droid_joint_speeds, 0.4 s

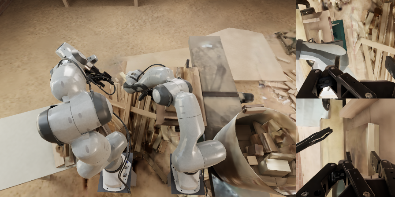R joints 16 58 22 -79 -41 68 69, 462 -93 60, -44 -81 -40, 4 42 -91, 38. L joints 44 -8 -21 -127 -30 99 44, 440 281 298, -8 -52 -85, 14 84 -53, 80. Camera -153 -11 1127, 51 3 -86, 3 -100 -2

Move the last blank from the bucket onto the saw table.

[-0.01, -0.34, 0.03, -0.11, 0.07, -0.18, -0.11, 0.57, 0.00, 0.00, 0.00, 0.00, 0.00, 0.00, 0.00, 0.09]
